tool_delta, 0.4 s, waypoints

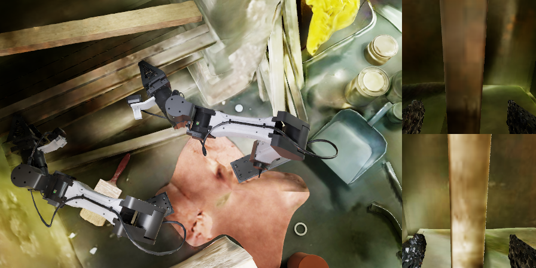R -162 988 429, -58 -2 82, 1 -100 -1, 70. L -494 987 271, -35 -1 94, 0 100 1, 68. Camera 1513, 0 97 23, 100 0 0

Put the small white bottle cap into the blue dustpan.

R491490476504495500500 L513510472497507497501
